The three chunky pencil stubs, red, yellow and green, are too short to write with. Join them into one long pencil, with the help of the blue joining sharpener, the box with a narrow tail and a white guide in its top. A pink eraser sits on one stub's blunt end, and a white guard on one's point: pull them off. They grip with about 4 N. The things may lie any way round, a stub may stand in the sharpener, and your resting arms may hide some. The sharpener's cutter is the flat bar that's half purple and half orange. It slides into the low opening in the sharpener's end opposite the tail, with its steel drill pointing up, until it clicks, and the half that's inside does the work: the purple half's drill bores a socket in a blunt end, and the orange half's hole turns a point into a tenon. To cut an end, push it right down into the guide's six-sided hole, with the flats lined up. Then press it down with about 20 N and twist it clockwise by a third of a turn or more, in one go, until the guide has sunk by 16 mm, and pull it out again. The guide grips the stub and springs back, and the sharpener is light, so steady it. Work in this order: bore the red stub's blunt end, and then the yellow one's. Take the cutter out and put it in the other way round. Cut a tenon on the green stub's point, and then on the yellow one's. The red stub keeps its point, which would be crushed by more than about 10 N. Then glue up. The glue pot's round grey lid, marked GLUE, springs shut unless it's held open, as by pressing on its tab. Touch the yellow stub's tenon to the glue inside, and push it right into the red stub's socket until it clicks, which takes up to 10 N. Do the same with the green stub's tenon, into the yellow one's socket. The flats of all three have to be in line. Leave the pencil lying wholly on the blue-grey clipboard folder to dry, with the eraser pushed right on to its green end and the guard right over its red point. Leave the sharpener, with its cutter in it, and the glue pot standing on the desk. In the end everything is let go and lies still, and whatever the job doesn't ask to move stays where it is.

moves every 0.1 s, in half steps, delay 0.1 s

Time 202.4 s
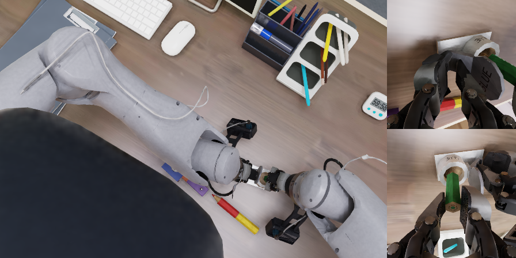C580 R544722256480597514409477533019e582615188 L530735262543590495586457471005e443640301

R502508499
R501508497
R501506497
R500500500
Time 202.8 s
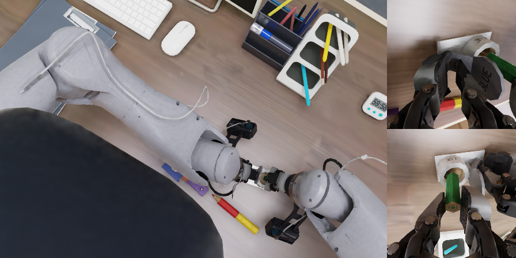C580 R544723256480597514409477533019e582615189 L530735262543590495586457471005e443640301

hold
R500498500
R502496499
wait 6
R506472494
R515444490
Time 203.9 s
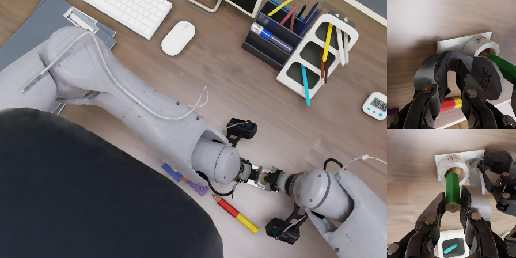C580 R544722256480597513408477533019e582614188 L530735262543590495586457471005e443640301

R519434494504502500490
R531436503506498499490
R542440507504494500490
R543446513506492499490
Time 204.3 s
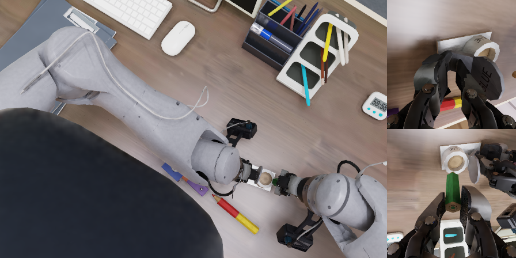C580 R548710254479597514408476531019e582610181 L530735262543590495586457471005e443640301

R546464530509484500490 L498488501
R548476547512474501490 L498476501
R538488536508482498490 L500480504
R535486540510482497490 L505482504
